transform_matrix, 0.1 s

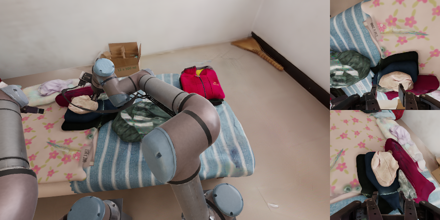R 557 308 260, 35 44 -83, 93 -29 23, 45. L 403 521 338, 45 -34 -83, 36 92 -18, 45. Camera -107 -31 901, 63 -4 -78, -8 -100 -2
right matrix: 0.139 0.927 0.349 0.557 0.848 -0.293 0.442 0.308 0.512 0.234 -0.826 0.260; gripper: 0.045
left matrix: -0.820 0.359 0.445 0.403 0.218 0.916 -0.336 0.521 -0.528 -0.179 -0.830 0.338; gripper: 0.045

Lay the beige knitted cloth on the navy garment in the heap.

done
